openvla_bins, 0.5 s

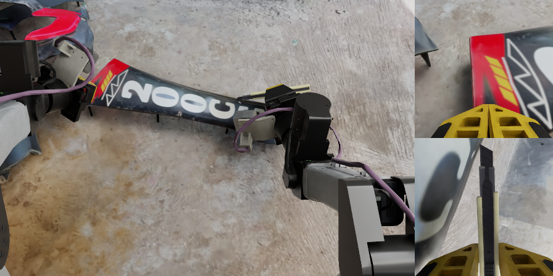R 137 -85 904, -19 -62 76, -25 -72 -65, 15. L -236 -101 882, 39 -25 88, 83 51 -22, 0. Camera 856, 8 -42 -91

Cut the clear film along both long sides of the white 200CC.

139 131 129 128 129 132 0 128 128 128 128 128 128 0
